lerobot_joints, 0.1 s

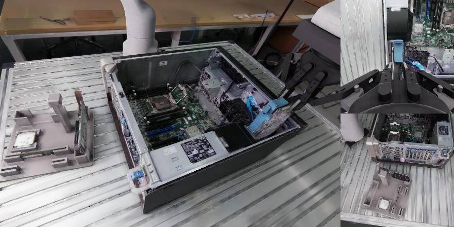R joints 27 6 25 -119 -2 124 64, 342 448 261, -2 1 -100, -82 -58 1, 23. Camera 669 199 492, -66 -1 -75, -19 97 15
{"j1.pos": 27.4, "j2.pos": 6.3, "j3.pos": 25.5, "j4.pos": -118.6, "j5.pos": -2.0, "j6.pos": 124.0, "j7.pos": 63.7, "grip.pos": 27}

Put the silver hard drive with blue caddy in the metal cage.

{"j1.pos": 28.0, "j2.pos": 8.7, "j3.pos": 25.4, "j4.pos": -121.1, "j5.pos": -4.7, "j6.pos": 129.1, "j7.pos": 65.9, "grip.pos": 10}
